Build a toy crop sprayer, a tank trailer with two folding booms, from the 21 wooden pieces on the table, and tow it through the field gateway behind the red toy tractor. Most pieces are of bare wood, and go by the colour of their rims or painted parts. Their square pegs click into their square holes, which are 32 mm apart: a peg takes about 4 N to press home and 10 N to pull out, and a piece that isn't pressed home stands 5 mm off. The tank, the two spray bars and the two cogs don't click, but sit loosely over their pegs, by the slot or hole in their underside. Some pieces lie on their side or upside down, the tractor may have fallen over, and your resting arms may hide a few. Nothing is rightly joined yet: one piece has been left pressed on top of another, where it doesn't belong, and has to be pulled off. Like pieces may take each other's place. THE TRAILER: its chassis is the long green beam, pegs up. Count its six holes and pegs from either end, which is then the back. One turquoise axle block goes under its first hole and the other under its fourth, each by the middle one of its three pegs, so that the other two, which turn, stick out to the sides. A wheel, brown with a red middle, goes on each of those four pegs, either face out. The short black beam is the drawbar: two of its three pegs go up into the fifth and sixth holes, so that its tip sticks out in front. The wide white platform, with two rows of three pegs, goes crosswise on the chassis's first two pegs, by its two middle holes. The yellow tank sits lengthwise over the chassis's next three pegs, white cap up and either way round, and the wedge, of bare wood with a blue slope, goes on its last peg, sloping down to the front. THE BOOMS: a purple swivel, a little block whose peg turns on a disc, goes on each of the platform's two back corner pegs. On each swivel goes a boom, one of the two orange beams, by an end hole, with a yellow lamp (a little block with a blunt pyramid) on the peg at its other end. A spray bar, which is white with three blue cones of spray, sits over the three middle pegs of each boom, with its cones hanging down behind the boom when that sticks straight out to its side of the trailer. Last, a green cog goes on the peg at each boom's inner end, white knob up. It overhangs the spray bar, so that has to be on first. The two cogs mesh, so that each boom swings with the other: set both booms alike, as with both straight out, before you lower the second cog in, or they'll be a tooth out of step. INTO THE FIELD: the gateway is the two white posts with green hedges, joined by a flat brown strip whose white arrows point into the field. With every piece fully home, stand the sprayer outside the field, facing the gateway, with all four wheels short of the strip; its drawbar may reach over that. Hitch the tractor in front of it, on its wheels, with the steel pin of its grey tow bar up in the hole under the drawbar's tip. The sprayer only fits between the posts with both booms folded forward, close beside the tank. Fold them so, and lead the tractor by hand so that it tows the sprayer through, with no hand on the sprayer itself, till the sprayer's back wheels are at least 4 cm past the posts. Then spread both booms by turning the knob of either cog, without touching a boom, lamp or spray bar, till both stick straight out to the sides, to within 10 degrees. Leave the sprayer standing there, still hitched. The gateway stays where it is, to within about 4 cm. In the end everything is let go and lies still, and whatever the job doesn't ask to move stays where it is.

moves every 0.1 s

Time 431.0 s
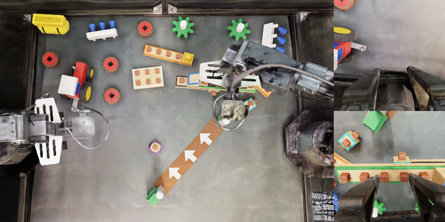C583 R535689290500600498401500513045 L432686254499600502516502401045

R513502505499521500490
R513503505499521500490
R513503504499522500490
R514503504500522500490
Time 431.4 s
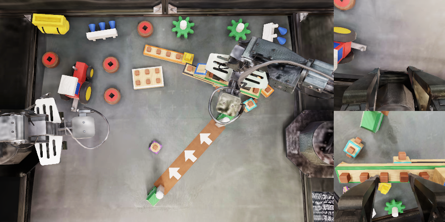C583 R539690292500600498407501536045 L432686254499600502516502401045

R513504504500521500490
R513506504499521500490
R513507504499521500490
R513509505500522500490
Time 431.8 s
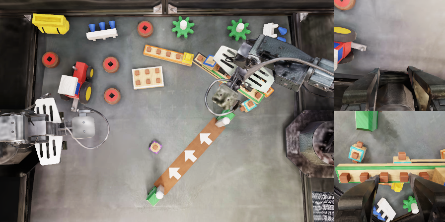C583 R545691293500600498422502562045 L433686254499600502516502401045

R512512504500521501490
R513514503500521501490
R513515503499521500490
R509510501499514500490
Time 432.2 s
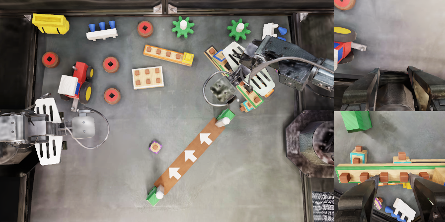C583 R550696295500600498439501579045 L433686254499600502516502401045

R505511501499508500490
R503511500500505500490
R503512500499505500490
R503512500499504499490
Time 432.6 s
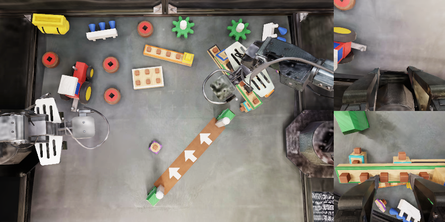C583 R551698295499600499444501583045 L433686254499600502516502401045

R503513500499504499490
R503513499499504499490
R504514500499504499490
R503512500499503499490
